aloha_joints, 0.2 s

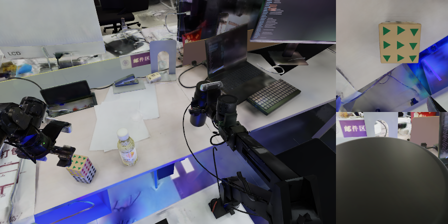R joints -12 54 28 12 -5 -1, 342 -367 207, 96 -13 -26, -13 -99 -1, 71. L joints -21 96 96 -84 1 16, 298 188 191, 7 -5 -100, -59 -81 0, 87. Camera -109 -6 750, 60 -28 -75, -41 -91 1
[-0.361, 1.673, 1.682, -1.464, 0.011, 0.274, 0.99, -0.206, 0.950, 0.496, 0.206, -0.089, -0.024, 0.81]

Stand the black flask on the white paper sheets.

[-0.361, 1.673, 1.682, -1.464, 0.011, 0.274, 1.00, -0.098, 0.896, 0.472, 0.151, -0.069, -0.024, 0.35]
